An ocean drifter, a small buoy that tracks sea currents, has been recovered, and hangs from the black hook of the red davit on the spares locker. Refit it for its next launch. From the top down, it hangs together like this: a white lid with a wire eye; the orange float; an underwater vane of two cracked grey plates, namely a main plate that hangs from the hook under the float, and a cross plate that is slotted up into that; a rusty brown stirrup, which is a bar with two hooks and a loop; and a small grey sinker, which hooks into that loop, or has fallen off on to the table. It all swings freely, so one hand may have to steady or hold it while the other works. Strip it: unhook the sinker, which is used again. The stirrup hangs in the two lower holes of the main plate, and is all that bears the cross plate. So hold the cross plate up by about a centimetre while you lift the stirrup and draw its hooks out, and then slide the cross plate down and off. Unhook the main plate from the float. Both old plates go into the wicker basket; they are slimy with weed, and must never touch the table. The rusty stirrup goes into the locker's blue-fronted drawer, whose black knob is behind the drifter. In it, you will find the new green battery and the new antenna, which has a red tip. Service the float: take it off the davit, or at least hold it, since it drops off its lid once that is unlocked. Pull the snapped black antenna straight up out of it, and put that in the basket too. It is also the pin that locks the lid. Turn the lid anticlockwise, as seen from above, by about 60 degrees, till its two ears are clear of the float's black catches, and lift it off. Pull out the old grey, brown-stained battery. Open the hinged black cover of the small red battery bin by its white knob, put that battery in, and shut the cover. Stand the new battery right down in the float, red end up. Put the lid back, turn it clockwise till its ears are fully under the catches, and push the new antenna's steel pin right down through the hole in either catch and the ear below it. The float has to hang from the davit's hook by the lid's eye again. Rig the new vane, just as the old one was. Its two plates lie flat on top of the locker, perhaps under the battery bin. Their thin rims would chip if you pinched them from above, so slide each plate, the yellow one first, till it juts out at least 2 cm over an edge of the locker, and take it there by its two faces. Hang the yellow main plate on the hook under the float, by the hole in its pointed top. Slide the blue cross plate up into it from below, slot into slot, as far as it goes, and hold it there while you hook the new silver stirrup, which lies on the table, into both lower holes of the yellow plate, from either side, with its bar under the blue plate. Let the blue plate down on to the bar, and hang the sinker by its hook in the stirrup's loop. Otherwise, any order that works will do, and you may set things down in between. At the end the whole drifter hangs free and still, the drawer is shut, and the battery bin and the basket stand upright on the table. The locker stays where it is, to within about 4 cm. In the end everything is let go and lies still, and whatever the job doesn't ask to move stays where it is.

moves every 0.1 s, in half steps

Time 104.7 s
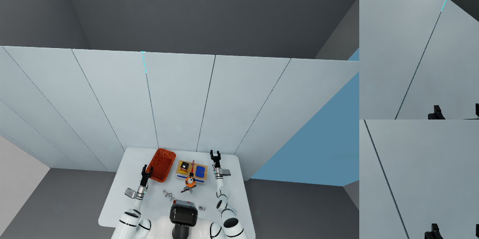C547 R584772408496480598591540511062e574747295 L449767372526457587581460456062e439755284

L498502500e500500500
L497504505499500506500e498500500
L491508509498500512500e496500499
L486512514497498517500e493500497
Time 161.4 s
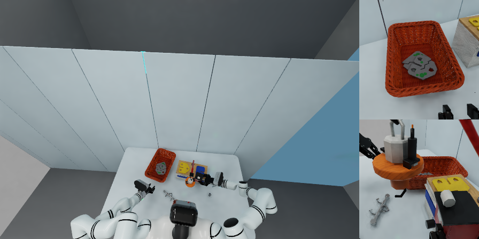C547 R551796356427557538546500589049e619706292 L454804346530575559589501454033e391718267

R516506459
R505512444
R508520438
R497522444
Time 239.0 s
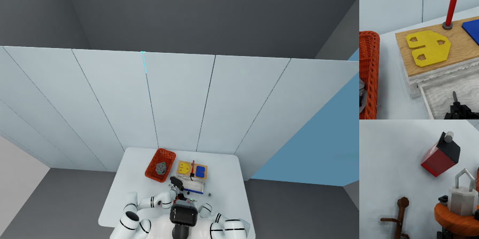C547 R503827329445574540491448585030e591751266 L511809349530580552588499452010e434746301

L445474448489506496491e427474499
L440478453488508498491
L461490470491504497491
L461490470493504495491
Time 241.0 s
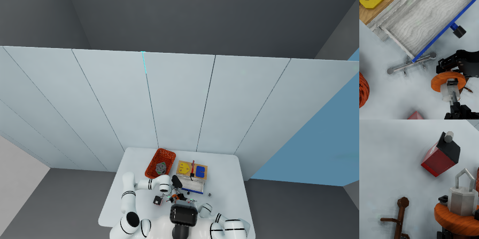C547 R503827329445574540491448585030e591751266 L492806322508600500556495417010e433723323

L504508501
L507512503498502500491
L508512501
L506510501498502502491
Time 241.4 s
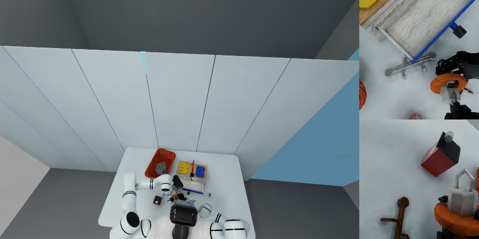C547 R503827329445574540491448585030e591751266 L493808322507600498555495417010e434724323

L504506501
hold
hold
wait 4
L502502502
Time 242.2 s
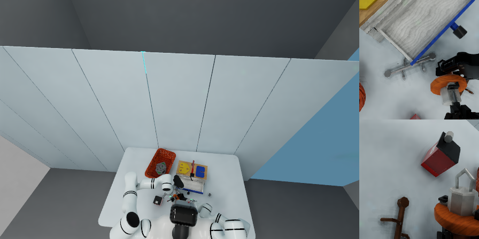C547 R503827329445574540491448585030e591751266 L494809322506600498555495416010e436724324

L505506505
L507506505
L504502501
hold
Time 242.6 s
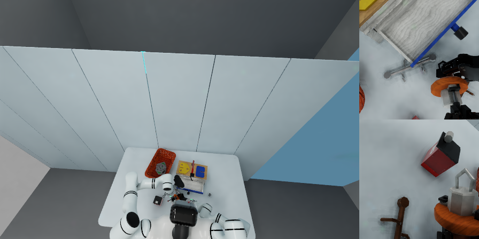C547 R503827329445574540491448585030e591751266 L494809323506600498555495416010e437724324

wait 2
L505502503
L507506505
L509508507
L509508507
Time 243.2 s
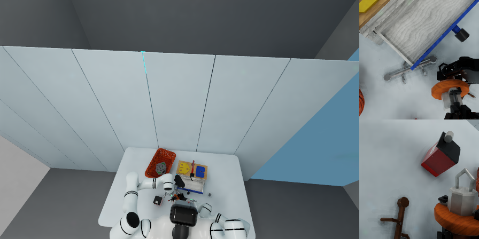C547 R503827329445574540491448585030e591751266 L496810324506600498555495416010e438725324

L509504505
L509504505
L509506505
L507506505
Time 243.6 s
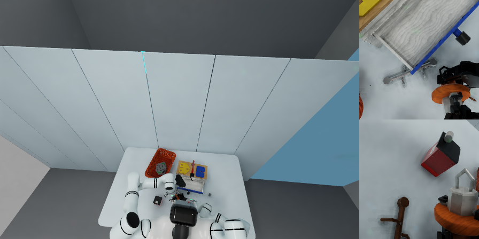C547 R503827329445574540491448585030e591751266 L497811325506600498555495416010e439725324

L507506505
L509506505
L509506503
L504502501
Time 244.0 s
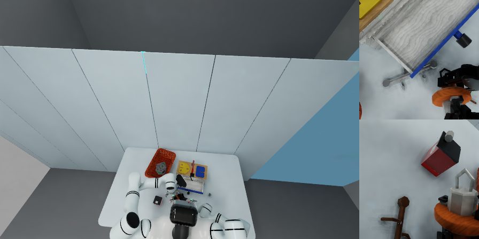C547 R504828329446574540491448585030e591751266 L498813325506600498555495416010e441726324

hold
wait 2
L500500502500500500514
L500500502500500500513
L500500502500500500510
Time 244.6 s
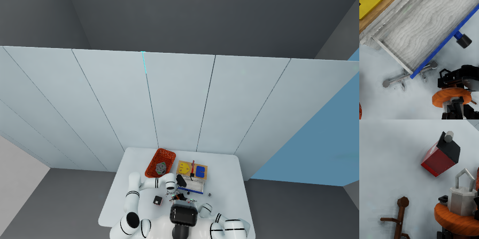C547 R504828330445574540491448585030e591751266 L498813325506600498554495416021e441725324

hold
hold
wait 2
L498470500
L496440501
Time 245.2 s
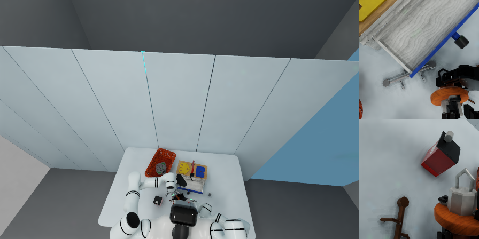C547 R504828330445574540491448585030e591751266 L499809325506600497555494416021e440724324

L466450505
Re492504485 L436474504
Re489506481 L421488502
R512478496492506515490 L431492497502502498511
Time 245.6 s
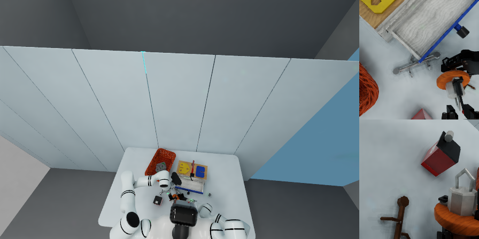C547 R503827329444573539493449586030e592750266 L488803325507600498553495415023e430720324

R528456496488508528490 L436496490503508493511
R547450503489508530490 L461506482504516487507
R553454502488508528490 L482514478507524483500
R552450506488508528490 L497518470509526480500
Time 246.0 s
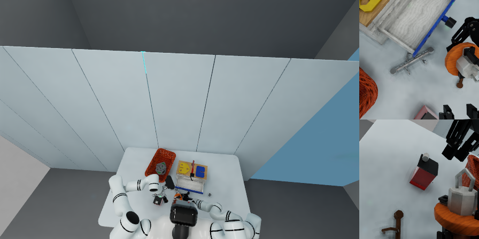C547 R509817326430562535509460591030e606739273 L483804322517598501539494408031e416720316

R552448510490508528490 L497520470509526482500
R556446520492508528490 L499520470507526483500
R552442524494508527490 L501520469507526481500
R546438525498506527490e519454519 L501520469507526481500
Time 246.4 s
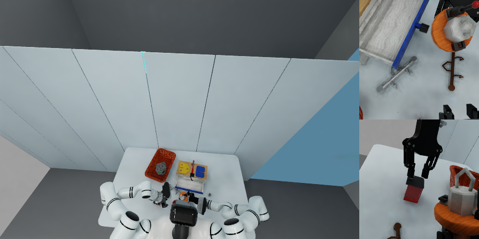C547 R517806326419549533523475594030e615723288 L484807316531595502517497402031e406722306

R541440516496506529490e522478482 L499520470507524481500
R543450505494508527490 L506530473507522483500
R545452505492510528490 L508540476506518487500
R539454506494508525490 L522552484503510491500e510528488
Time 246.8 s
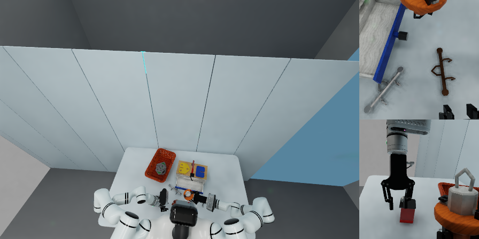C547 R525795326412534533532490594030e618719285 L486814311542591501501501400031e401723298

R535462507498508523490 L531562491
R530466507497508521490 L533560493
R523462519498506514490 L525532492
R515456528502504510490e513490478 L511508492
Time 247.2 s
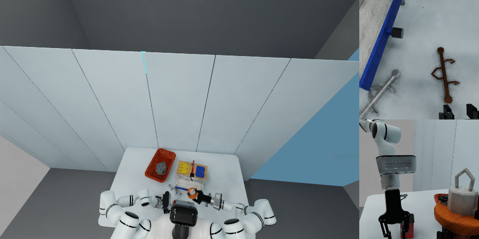C547 R529789326409524535536500593030e619719283 L490823310543590501500501400031e405730298

R513456532505504505490e512490476
R513476518504506501490
R507486519
R503484530504504499490
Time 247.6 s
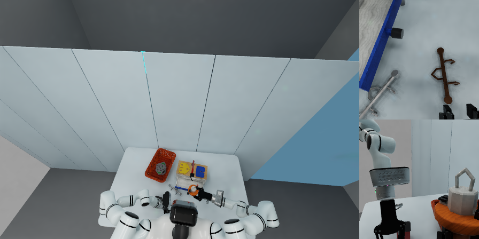C547 R530783330409522535537503593030e621717280 L491823310543590501500501400031e405730297

R501486532506502499490
R500488528508502499490e501510484
R502490524508502499490e502512477
R502496516506504499490
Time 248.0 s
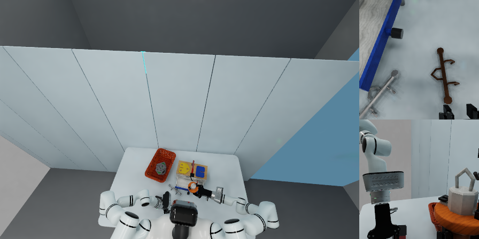C547 R530780333409522535536501593030e621717280 L491823310543590501500501400031e405730297

R501494516
R499488522504504501490
R501490520
R503494518506502499490
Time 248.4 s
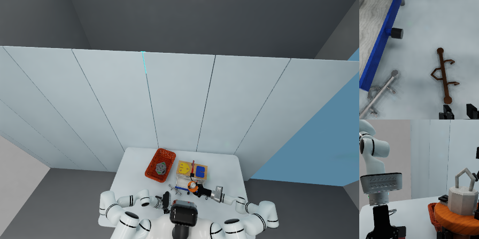C547 R529780335409522535537503593030e621717280 L491823310543590501500501400031e405730297

R504496514506502499490
R504496512506502499490
R504496510506504499490
R504496510506504499490
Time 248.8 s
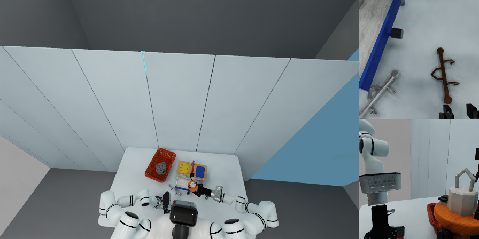C547 R529779335409521536537501593030e621717281 L491823310543590501500501400031e405730297

R503498508
R503498506
R501498504
hold
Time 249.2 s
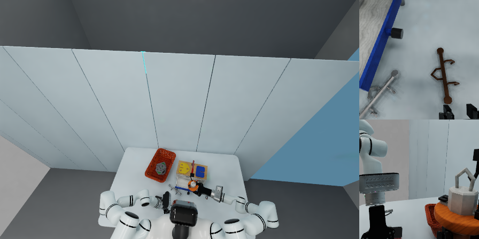C547 R530779336409521537538500593030e621717280 L491823310543590501500501400031e406730297

hold
hold
R495500509 L512526500
R493500517 L522548501
R491500520502498500490 L526548500
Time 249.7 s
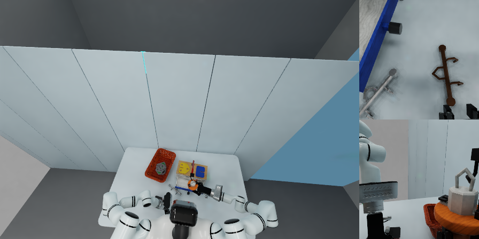C547 R529779338410521537538500592030e620717281 L493829310542591501501501400031e409734297

R489500520 L526536500
R489500518 L520530499
R488500516 L516524499
R492500511 L510512500
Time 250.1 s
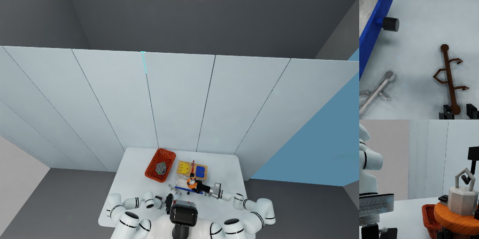C547 R528780341409521537537499593030e619718284 L496835310543590501501500400031e413738297

R493502509 L509510503
R493504509 L509512503
R493504509 L509512503
R493504507 L509510503
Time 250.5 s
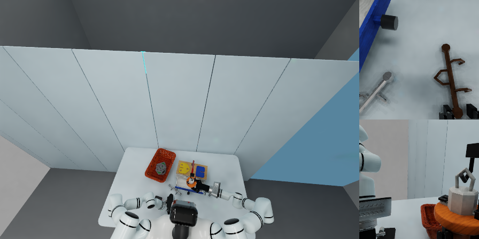C547 R527781343410521537538499593030e618719285 L497837310543590501501500400031e414739296

R495502505 L505506503
R496504501 L502502502
R496508501
R496512499
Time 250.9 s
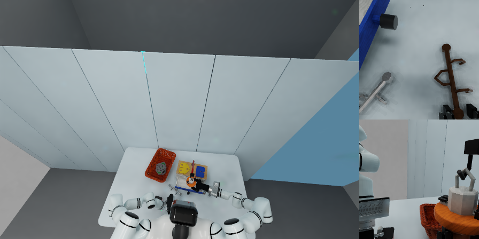C547 R527782344410521537538499593030e617720286 L497838310543590501501500400031e415739296

R495506497500500502519 L503500504500500500468
R495502497500500502519 L503500504500500500468
R498502498500500500517 L502500502500500500480
L500500500500500500483
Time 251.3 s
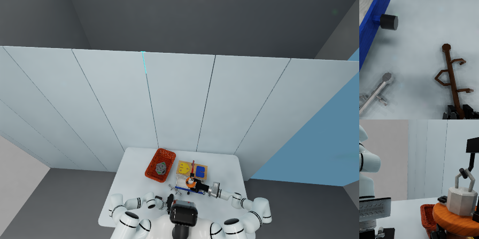C547 R527782343409520537538499593047e617721285 L498838310543590501501500400018e415739297

L500500500500500500483
L500500500500500500483
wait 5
R527494490 L500470500
R551488478 L500440502
R571488473 L499426506
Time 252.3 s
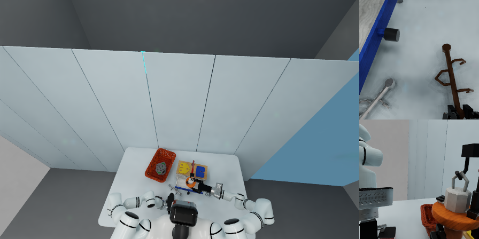C547 R532780341409520537537499593047e618720283 L498830310543590500501500400018e413737298

R550494482 L492456503
R527522476498500498460 L501464516500504502490
R514546459498500500460 L506456527500506502490
R512560447498500500471 L516444538502508500490
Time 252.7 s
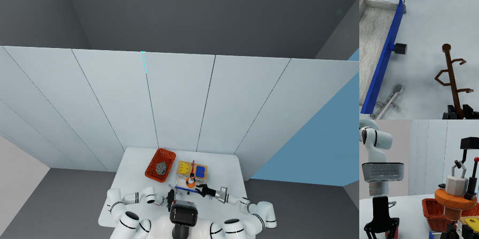C547 R538785335409521537537498593011e619721280 L499821313543590499498500400018e413732304

R505536467498500502490 L505468521
R504534471 L512478535502508500490
R507542465 L520476549500512500490
R508556450 L527468569502514498490
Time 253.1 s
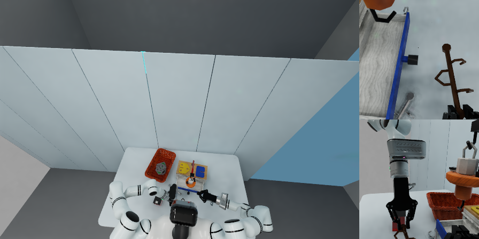C547 R540793329409521537537498593003e616727277 L501816320542591497492500400018e415728311

R503536467 L519478544500510498490
R497530478498506500500 L517480544500508500490
R495532483498510498500 L522476551500512500490
R494542477495512497500 L531470566500514498490
